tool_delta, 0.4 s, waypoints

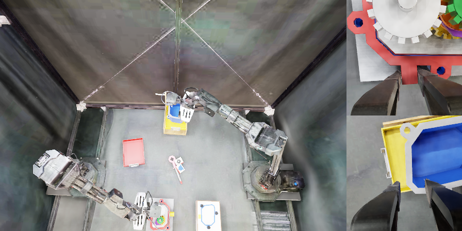R 47 916 451, -35 94 7, 18 -1 98, 24. L -104 1092 13, 37 93 -1, -3 1 -100, 15. Camera 1135, 1 90 44, 100 -1 0

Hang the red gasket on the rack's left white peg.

R500500500500500500501 L530498427500500500488
